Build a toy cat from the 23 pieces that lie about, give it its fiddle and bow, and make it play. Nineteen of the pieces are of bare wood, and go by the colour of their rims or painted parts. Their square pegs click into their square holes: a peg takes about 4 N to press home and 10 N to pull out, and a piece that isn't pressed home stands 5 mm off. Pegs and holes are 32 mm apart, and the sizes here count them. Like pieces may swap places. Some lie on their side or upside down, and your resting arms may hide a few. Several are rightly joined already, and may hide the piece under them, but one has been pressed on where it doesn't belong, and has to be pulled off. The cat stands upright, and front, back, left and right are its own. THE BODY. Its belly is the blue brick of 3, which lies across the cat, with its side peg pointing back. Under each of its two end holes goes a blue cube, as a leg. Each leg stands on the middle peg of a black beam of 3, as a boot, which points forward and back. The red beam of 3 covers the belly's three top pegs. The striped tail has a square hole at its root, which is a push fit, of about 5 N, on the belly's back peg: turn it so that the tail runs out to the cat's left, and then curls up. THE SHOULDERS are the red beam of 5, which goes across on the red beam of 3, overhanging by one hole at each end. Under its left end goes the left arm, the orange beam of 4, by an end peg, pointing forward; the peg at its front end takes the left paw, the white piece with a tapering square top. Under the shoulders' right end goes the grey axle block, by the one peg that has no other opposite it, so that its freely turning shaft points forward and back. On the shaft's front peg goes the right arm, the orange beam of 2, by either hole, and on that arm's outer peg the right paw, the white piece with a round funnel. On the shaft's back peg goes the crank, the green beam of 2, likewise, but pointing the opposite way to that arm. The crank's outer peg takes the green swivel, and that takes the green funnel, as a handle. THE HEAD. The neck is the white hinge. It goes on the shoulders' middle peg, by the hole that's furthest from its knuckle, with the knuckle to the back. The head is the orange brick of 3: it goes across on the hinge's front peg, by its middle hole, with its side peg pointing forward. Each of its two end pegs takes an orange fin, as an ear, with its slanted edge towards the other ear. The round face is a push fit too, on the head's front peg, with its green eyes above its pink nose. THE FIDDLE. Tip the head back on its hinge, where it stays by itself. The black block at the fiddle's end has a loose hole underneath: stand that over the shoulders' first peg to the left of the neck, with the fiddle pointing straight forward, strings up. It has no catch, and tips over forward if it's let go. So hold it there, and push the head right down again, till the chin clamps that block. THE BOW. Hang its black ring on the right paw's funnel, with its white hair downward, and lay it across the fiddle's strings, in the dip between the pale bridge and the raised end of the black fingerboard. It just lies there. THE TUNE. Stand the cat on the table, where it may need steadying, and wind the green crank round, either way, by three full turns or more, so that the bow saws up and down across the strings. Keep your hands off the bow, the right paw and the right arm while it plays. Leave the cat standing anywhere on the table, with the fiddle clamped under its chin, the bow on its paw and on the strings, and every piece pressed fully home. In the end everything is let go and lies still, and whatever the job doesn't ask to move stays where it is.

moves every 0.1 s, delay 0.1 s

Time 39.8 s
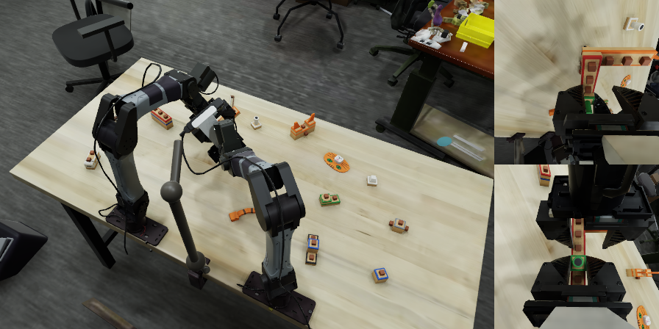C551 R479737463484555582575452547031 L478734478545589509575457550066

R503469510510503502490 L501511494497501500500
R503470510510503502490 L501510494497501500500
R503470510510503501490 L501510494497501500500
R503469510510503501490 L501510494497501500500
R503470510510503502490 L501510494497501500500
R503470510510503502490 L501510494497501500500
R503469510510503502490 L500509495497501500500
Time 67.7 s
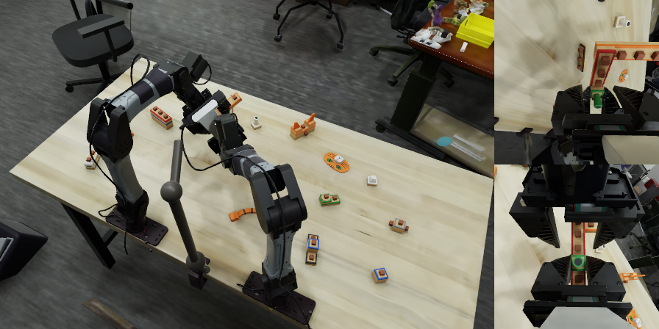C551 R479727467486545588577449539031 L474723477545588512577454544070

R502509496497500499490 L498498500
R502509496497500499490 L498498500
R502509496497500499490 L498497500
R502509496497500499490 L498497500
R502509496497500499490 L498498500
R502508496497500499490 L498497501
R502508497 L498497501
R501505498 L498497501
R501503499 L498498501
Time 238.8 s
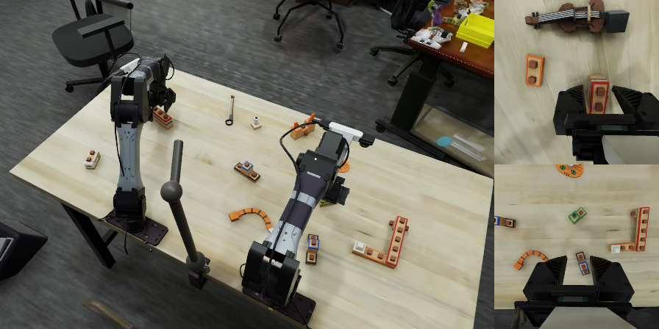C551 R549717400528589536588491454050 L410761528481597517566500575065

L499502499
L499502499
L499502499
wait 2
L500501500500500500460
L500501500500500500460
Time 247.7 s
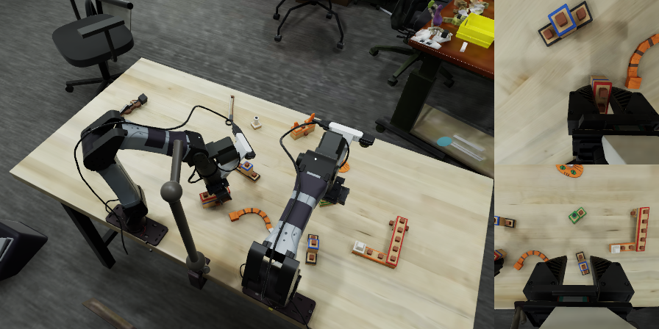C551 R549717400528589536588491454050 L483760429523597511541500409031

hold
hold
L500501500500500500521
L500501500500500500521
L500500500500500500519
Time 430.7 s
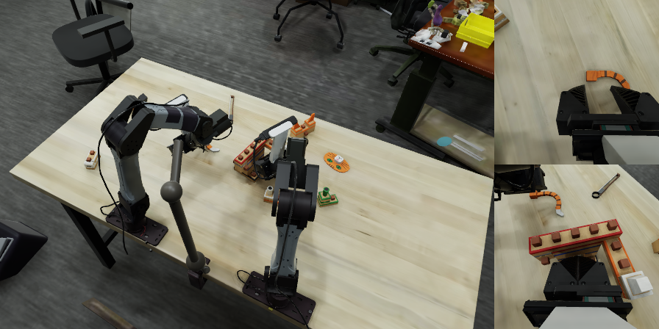C551 R508752456451553570581496559000 L441751482456573552574497567058

L485516509502499505500
L486518510502500505500
L489516511502500504500
L489514510502501504500
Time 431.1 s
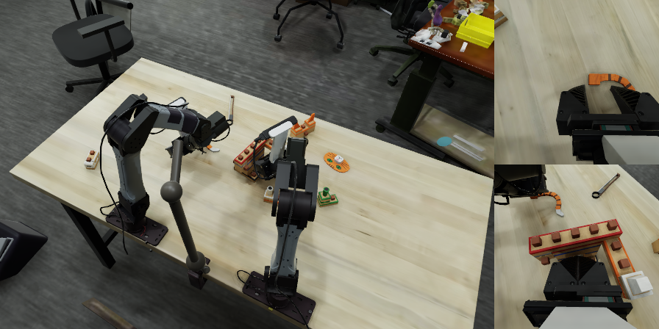C551 R508752456451553570581496559000 L438756484454572551573498569058

L490511509502501504500
L490511507502501504500
L490509506502501504500
L490508505501501504500
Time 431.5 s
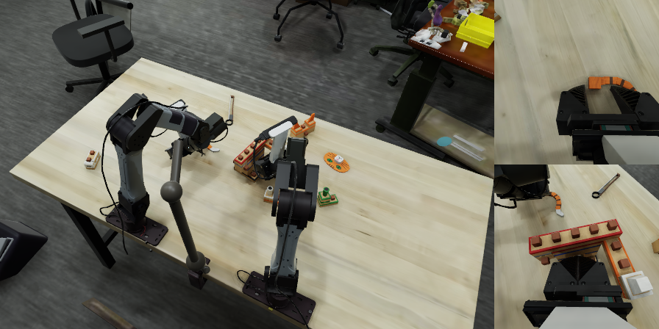C551 R508752456451553570581496559000 L437761487454572552573497568058

L491504503501500504500
L492502502501500504500
L492501500501500504500
L492500500501500504500
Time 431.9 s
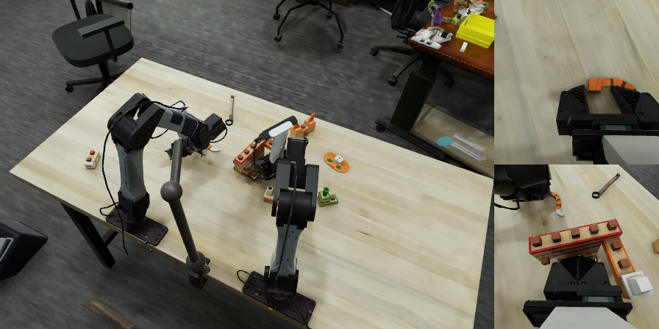C551 R508752456451553570581496559000 L436762488454572553573496568058

L491500499500500504500
L491500498500500504500
L491500498500500504500
L491500498500500504500
L491500498500500504500
L491500498500500504500
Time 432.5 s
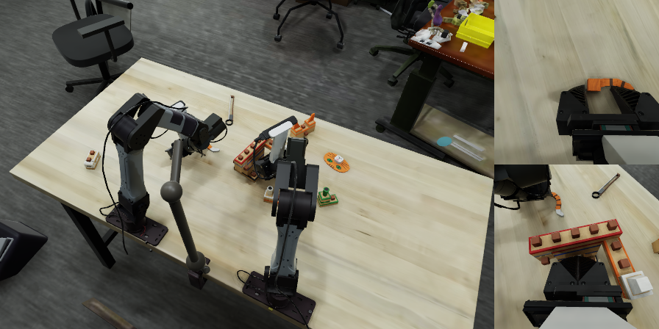C551 R508752456451553570581496559000 L436762488454572553573497568058

L492499499500500504500
L495498500
L497499500
L498499500
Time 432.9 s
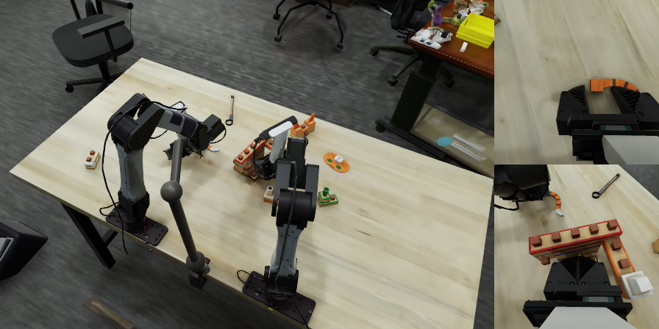C551 R508752456451553570581496559000 L435762488452570553573498568058

hold
hold
L499500500500500501460
L499499500500500501460
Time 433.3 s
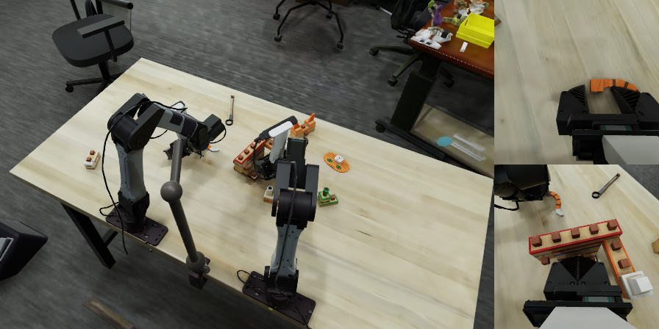C551 R508752456451553570581496559000 L435762488452570553573499568039

L499500500500500500462
L499500499500500500476
L499500499500500500476
L499500499500500500476
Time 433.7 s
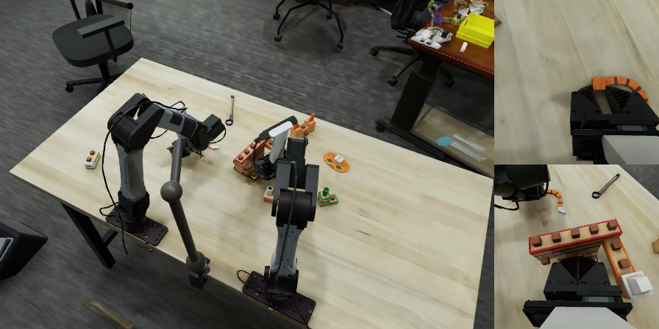C551 R508752456451553570581496559000 L435762488452570553573498568025

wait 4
L499490499
L499480499
L504469498495499493490
L512459500492498485490
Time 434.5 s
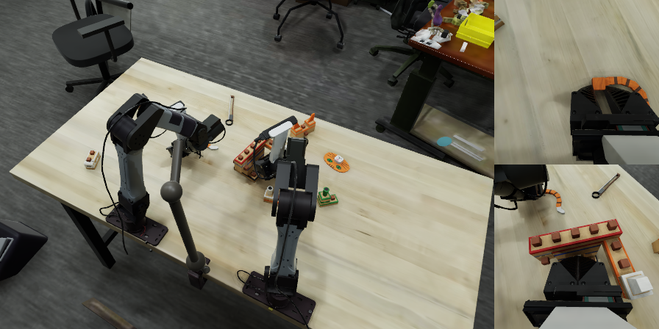C551 R508752456451553570581496559000 L433760487451570552573501568025

L528464500486498474490
L540478494478499467490
L547494486471500464490
L551501481467500462490
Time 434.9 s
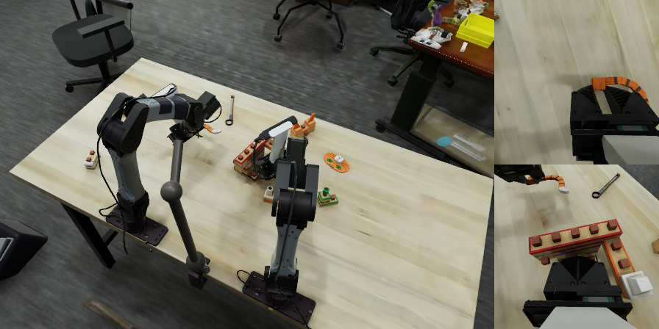C551 R508752456451553570581496559000 L440749490470586540569490572025

L554505479465500461490
L556505477464500461490
L558502477464499460490
L560497477465498460490
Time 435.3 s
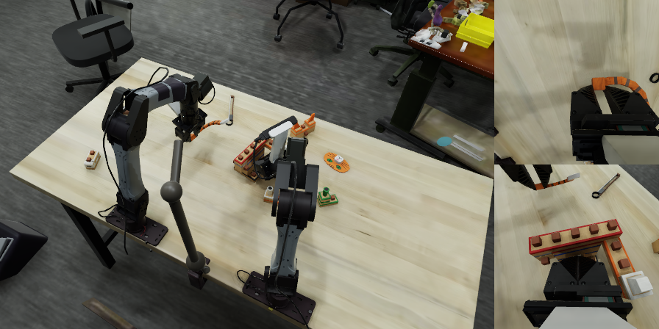C551 R508752456451553570581496559000 L449751488496599515563491577025

L563493477465498460490
L564489477464497460490
L568485477465498462490
L570481478466498463490
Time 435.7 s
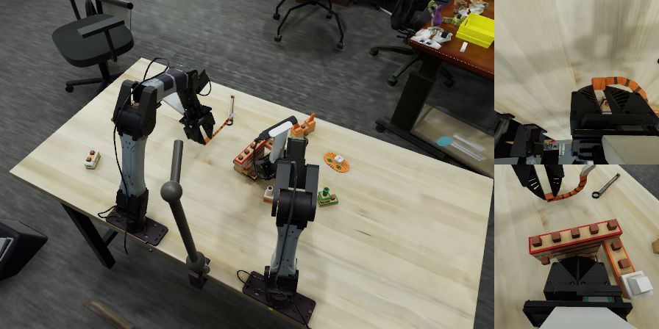C551 R508752456451553570581496559000 L463753485528595484558497581025

L569482475472501469490
L566484473479502473490
L556487472486502480490
L549490474490501485490
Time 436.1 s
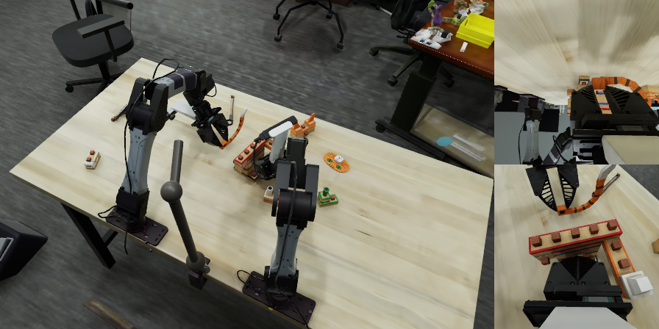C551 R508752456451553570581496559000 L480754479549579462560502580025

L538495480492499489490
L529497485493497492490
L524495490494497493490
L522493492495497493490
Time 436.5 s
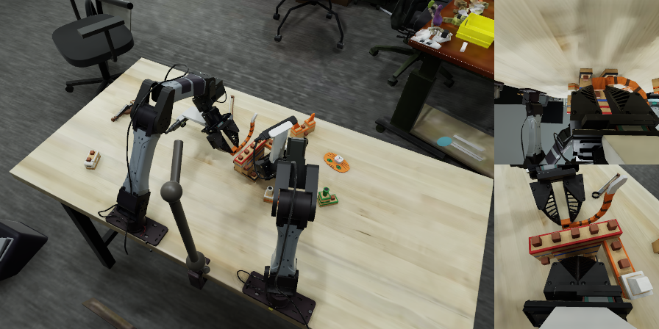C551 R508752456451553570581496559000 L486756474550576459561502579025

L520491493496497493490
L517491493495497493490
L515489494495497493490
L515486495496498493490
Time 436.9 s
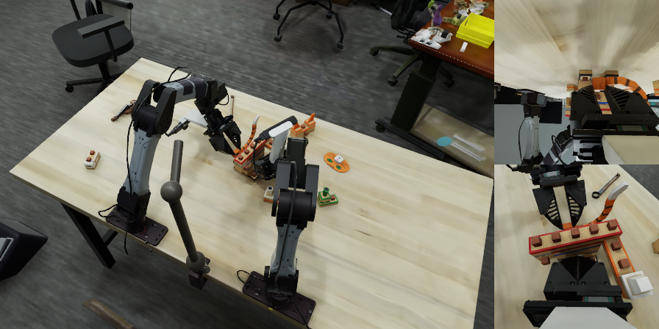C551 R508752456451553570581496559000 L488757474551576460560502580025

L514486495496498493490
L514486494495498493490
L514486494495498493490
L513486494495498493490
L513486494495499493490
L513486494495499493490
L513486494495499493490
L513486494496499493490
L513486494495499494490
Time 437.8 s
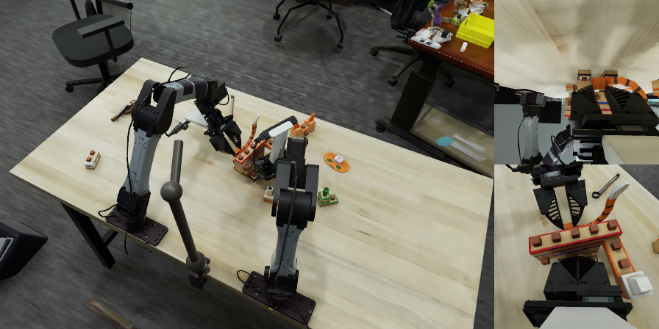C551 R508752456451553570581496559000 L488757474552576460560502580025

L512487495496499494490
L511487495496499495490
L511488495496499495490
L511488495496499495490
L511488495496499495490
L511488495496499495490
L511488496497499495490
L511488496497499495490
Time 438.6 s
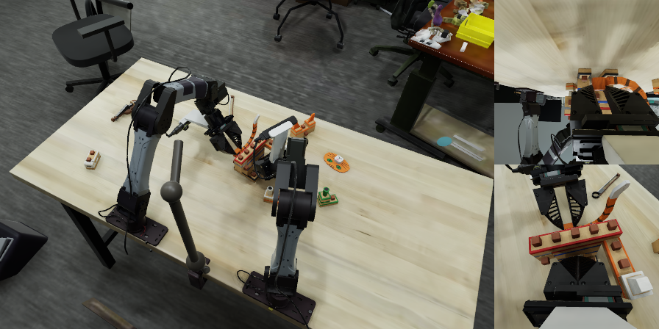C551 R508752456451553570581496559000 L489756473552575459560502580025

L510489497497499495490
L508490498497499496490
L508490498498499496490
L507491498498499497490
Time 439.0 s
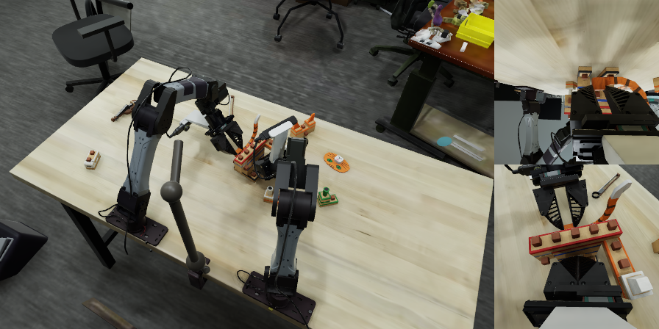C551 R508752456451553570581496559000 L490756473553574459560502580025

L507491499498499497490
L507491499498499497490
L507491499498499496490
L507491498498499496490
L507491498498499497490
L507492499498499497490
L507492499498499497490
L507492498498499497490
L507492499498499497490
L507492498498499497490
L507492499498499497490
L507492499498499497490
L507492499498499496490
L509490498499500496490
L511489497499500495490
L513488496499500495490
L514487496499501494490
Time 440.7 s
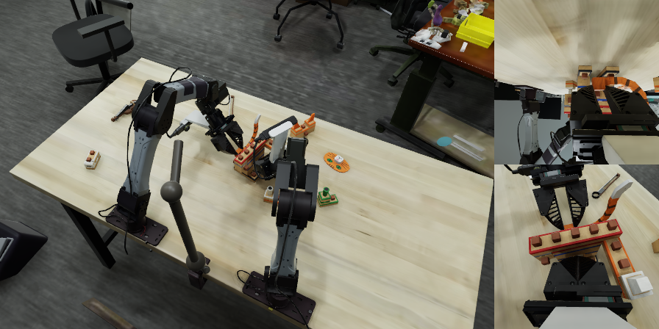C551 R508752456451553570581496559000 L490756472553573458560502580025

L515486497499501494490
L515485498500501493490
L515485498500501493490
L515486496499501494490
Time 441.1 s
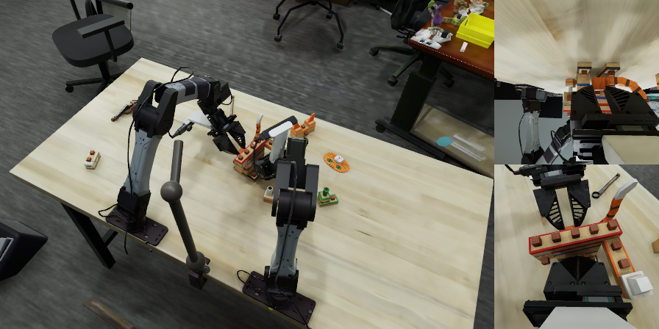C551 R508752456451553570581496559000 L492755471554573457561501579025

L513487498500500494490
L511488499500500494490
L509489500499499495490
L508489501499499495490
